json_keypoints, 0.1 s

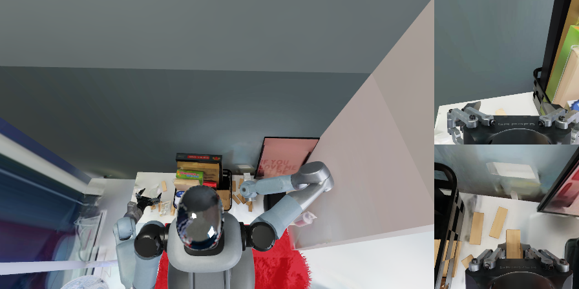R 349 -243 95, 34 -8 -94, 4 -99 10, 23. L 300 334 225, 79 -21 -57, -26 -97 -1, 104. Camera -89 -50 1445, 50 0 -87, -2 -100 -1
{"right": {"points": [308.2, -232.6, 208.0, 347.7, -221.4, 93.3, 349.4, -264.0, 97.7]}, "left": {"points": [204.8, 359.3, 293.7, 283.9, 274.7, 224.5, 315.8, 394.1, 225.3]}}

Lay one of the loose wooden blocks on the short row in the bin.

{"right": {"points": [299.8, -188.9, 247.0, 340.9, -180.9, 133.0, 340.7, -217.0, 136.2]}}
